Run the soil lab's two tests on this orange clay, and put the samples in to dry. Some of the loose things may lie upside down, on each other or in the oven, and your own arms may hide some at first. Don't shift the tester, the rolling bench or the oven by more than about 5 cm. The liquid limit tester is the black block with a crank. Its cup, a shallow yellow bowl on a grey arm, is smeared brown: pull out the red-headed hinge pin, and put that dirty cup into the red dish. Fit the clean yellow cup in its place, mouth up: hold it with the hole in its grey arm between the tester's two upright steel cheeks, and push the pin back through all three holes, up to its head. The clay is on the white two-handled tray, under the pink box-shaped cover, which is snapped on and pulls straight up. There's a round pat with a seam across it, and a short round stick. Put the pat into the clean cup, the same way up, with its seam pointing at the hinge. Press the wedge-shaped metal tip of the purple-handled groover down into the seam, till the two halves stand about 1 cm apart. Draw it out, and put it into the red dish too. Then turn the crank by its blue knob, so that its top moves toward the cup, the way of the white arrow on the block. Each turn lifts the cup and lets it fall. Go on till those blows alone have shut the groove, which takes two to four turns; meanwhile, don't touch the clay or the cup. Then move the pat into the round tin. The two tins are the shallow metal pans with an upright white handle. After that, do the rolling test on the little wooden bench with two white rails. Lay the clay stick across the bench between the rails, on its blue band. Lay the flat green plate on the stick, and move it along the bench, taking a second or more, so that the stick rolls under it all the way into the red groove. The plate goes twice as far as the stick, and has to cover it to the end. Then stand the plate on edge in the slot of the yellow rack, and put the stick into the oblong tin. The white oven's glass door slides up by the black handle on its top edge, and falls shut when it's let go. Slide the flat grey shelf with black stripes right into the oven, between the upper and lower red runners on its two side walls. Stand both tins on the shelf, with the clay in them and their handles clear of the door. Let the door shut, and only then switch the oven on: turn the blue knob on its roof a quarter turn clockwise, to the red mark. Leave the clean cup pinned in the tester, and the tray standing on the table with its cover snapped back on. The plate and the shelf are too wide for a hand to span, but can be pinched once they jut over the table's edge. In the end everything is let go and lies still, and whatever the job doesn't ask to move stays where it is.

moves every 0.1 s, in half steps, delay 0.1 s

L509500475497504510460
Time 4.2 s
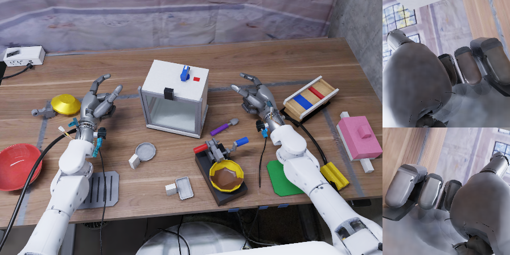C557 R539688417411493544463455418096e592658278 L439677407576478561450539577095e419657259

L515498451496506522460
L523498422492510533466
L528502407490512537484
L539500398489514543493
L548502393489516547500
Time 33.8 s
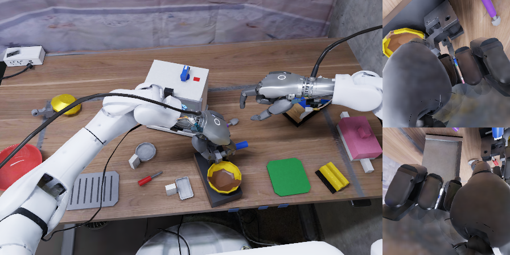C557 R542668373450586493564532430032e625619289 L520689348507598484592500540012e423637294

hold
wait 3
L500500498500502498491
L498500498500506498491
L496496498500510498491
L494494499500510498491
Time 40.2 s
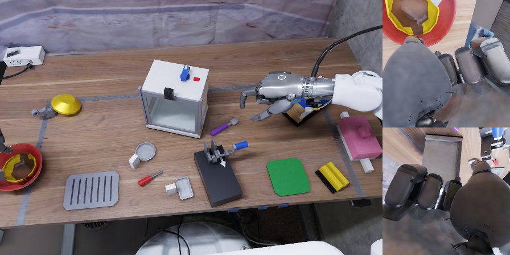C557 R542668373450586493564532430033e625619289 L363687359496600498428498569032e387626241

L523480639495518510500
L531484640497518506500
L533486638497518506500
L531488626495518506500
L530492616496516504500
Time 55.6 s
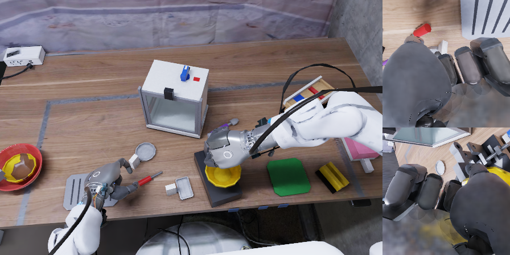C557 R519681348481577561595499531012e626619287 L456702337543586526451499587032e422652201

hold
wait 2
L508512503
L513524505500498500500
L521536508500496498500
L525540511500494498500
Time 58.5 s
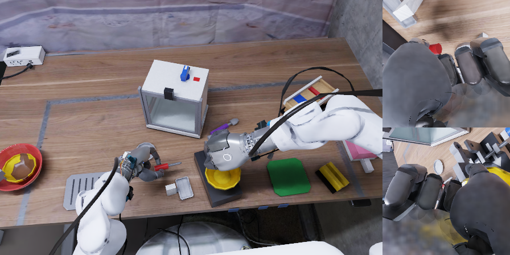C557 R519682347481577561595499531012e626620286 L479698345551586504462519590014e426662226

L563458547492512495490
L553476534498506498490
L543486527
L527496511e506500523
L512498503e496498514
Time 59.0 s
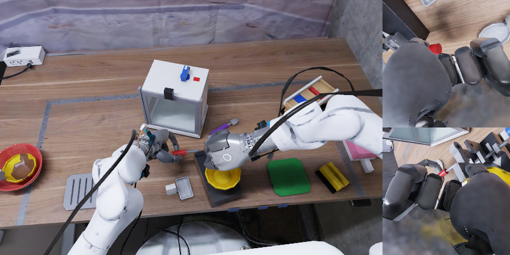C557 R519682347481577561595499531012e626620286 L492692353553585496468524592014e429664244

hold
hold
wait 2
R502508500
R502518500500498502491
R502516498
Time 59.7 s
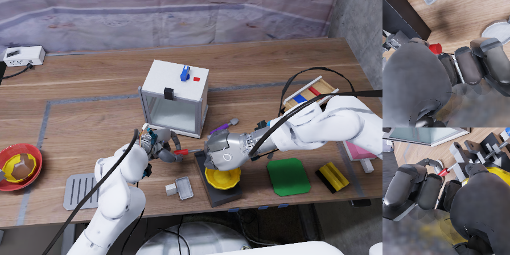C557 R519682347480577561595500531012e626620286 L493692353553585496468524592014e429664245

R502508496
hold
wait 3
R500506500 L502500500500498498490
R500512500500502502491 L504500500500494496490
R500522498 L506502499501492494490
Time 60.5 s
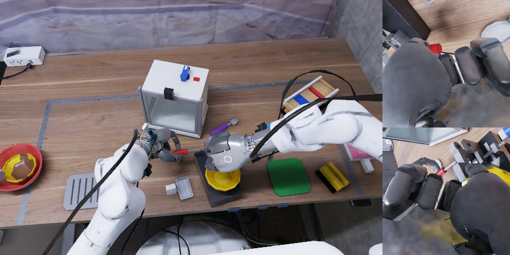C557 R519684347480577561595500531012e626620285 L493692353554584497468524592014e429664245

R502532498 L506502499501492494490
R502530498 L506504497501492494490
R500524498 L504502498501492494490
R498514498 L506504497501492494490
R498506498e494514497 L504502498501492494490
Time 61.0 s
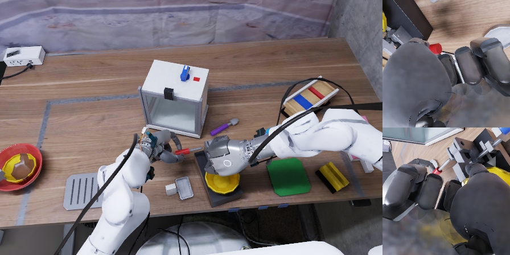C557 R519690347480577560595501531012e626622284 L494692354558582502462524589014e433666242

Re494514497 L504502496501492494490
L504502498501492494490
L504502498500494496490
hold
hold
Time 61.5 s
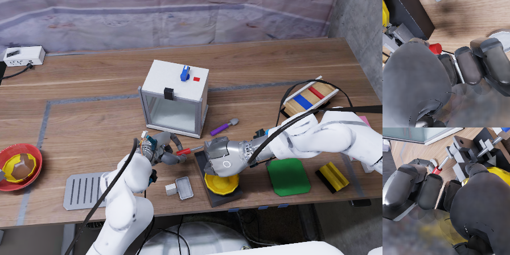C557 R519690347480577560595501531012e625624283 L494692353560580506459525588013e435666239

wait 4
L506502501500502500490
L512502503500506500490
L510504503
L510502505
L511502505
L515500506
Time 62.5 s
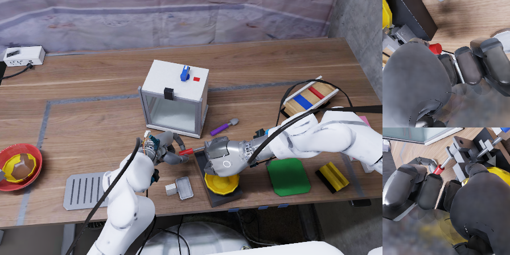C557 R519690347480577560595501530012e625624283 L497693354561579505461525588013e436666240

L515500506
L516502504
L515502506
L515502506
L515502506
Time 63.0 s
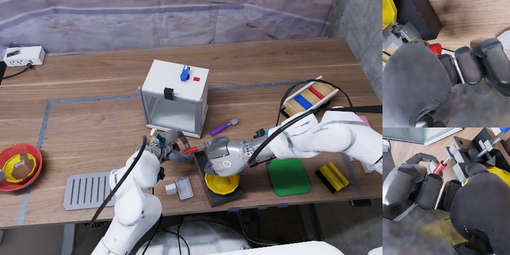C557 R519691347480577560595501530012e625624283 L500693355561579505461525588013e438667242

L516502504
L516502504
L515502506
L515502506
L515502506
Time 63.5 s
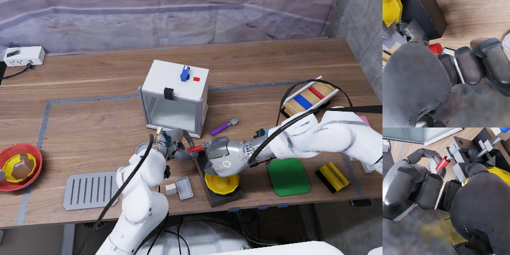C557 R519691347480577560595501530012e625624283 L504693356561579505461525588013e440667244

L516502504
L516502504
L515502506
L510502503
L506502501
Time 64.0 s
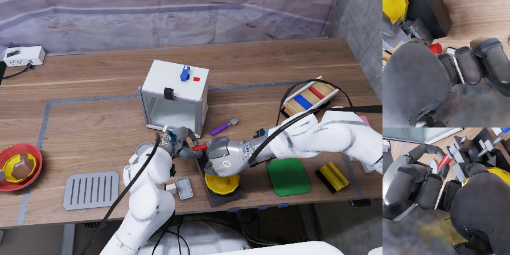C557 R519691347480577560595501530012e625624283 L507693357561579505460525588013e443667246

hold
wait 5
R500500500500500500525 L504502500500500500523
R500500500500500500525 L504502500500500500523
R500500500500500500517 L502502498500502500516
hold
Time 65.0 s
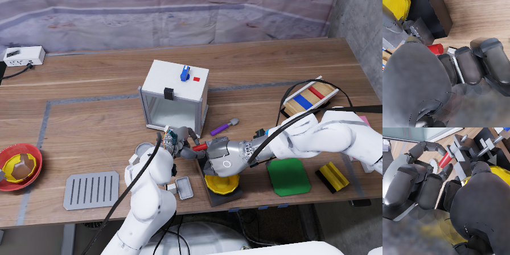C557 R519690347480577560595501531030e625624283 L507693357561579505460525588029e443667246

hold
hold
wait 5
R506478483 L492490499
R512454465 L484478500
R538442466498510500522 L474466501
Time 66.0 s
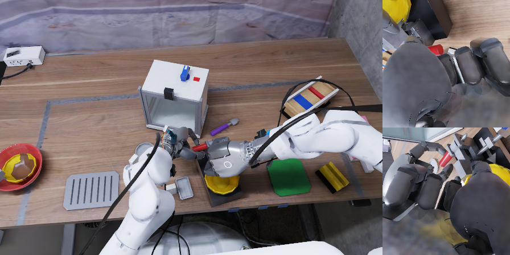C557 R520686344480577560595501530031e628619280 L506691357561579503462526589030e441667246

R563446475496520502522 L469460505
R596470502494536501511e543396418 L466456502
R614492521492546501500e525482400 L464454502
R627502532489554505500e510562388 L467456504
R647500540487562507500e503588384 L469462505
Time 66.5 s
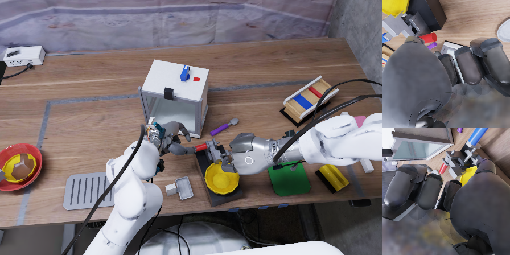C557 R537679344493580560600505506051e635609266 L499682356561579504461526589030e437666249

R662502546487568507500e498580391 L481476504
R646502544489562507500 L491490505e480492514
R619498537491552507500 Le483494512
R619500537491552507500
R618500539489552507500
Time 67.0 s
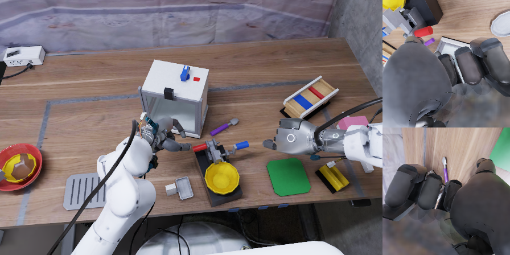C557 R569679354516585551591508458051e634621249 L497679357561579504461525589030e433665251

R618500539489552507500
R616498539491552505500
R617500537491552505500
R617500537491550507500
R616500539491550507500
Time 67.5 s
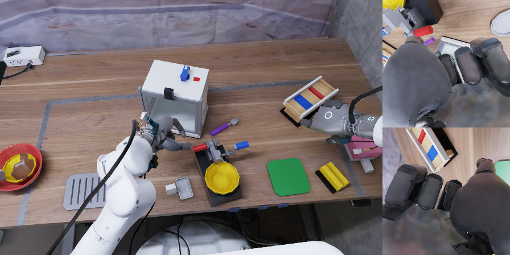C557 R598679363530590532562507422051e634623245 L497679357561579504461525589030e433664251

R618498543491552505500
R614498543491552505500 Le489496505
R607500538491548505500 Le489496507
R601502535491544505500
R579512529493532505500
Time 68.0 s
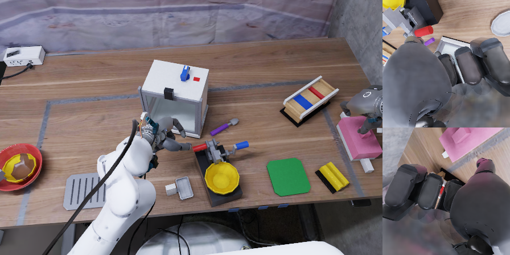C557 R627680373535593509522502402051e634622251 L497679357561579504461525589030e432664252

R562524523496522504500e495504528
R531520509498512502500e495510513
R510506505
hold
hold
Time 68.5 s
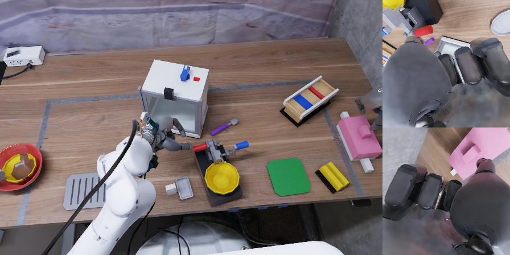C557 R638683376534594502508499400051e634622256 L497679357561579505461525589030e431664252

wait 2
R504512500
R508526501
R514540498
R514546498
R516548498
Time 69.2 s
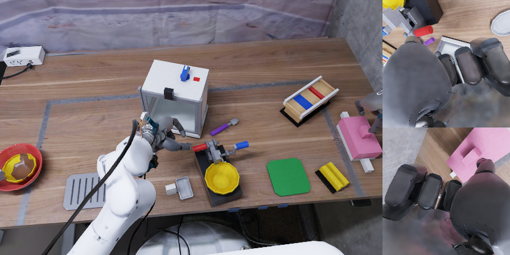C557 R639688376534594502508500400051e634622256 L497679357561579505461525589030e431664252

R516550498
R514544498
R512540497
R508532499
R508528499
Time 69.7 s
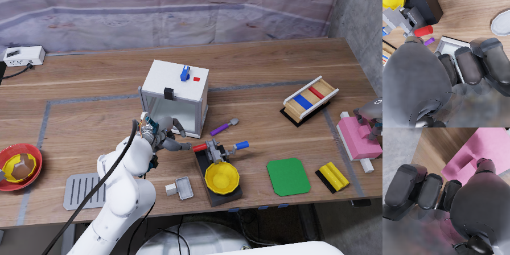C557 R643698376534594502508500400051e633624257 L497679357561579505461525589030e431664252

R504516500500498500460
R500506500500498500460
R498500500500500500471
R500500500500500500472
R500502500500500500472
